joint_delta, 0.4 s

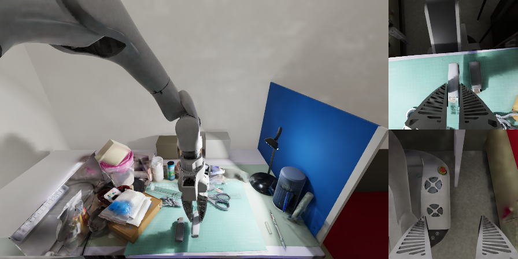R joints -144 -5 11 -138 6 -59 7, -100 -300 -186, 34 0 -94, 0 -100 0, 119. L joints -40 -3 155 -94 -18 -38 -25, 117 28 49, -18 -5 -98, 8 99 -7, 26. Base. Camera -239 24 574, 89 1 -45, 0 -100 -2

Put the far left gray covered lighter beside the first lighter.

L510508507480480542486489 B500500500
